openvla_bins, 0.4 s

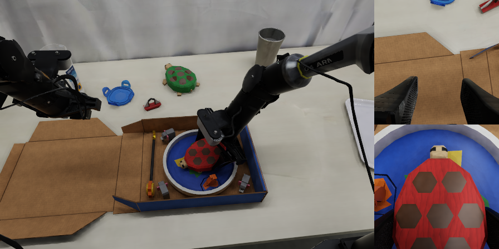R 54 71 594, -44 70 57, -42 -72 55, 81. L -246 -26 519, 4 26 96, 100 6 -6, 44. Camera 548, -2 -63 -78

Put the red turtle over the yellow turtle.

129 129 129 127 128 128 235 128 128 128 128 128 128 114
